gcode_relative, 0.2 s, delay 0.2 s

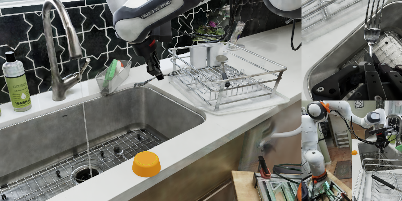R 419 -392 350, -36 -27 -89, -8 96 -26, 5. Camera 353 520 733, 9 -88 -46, -99 -11 0

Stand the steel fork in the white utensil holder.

G91 G1 X-24.2 Y-25.1 Z29.7 A-0.9 B4.6 C6.3 S0.0
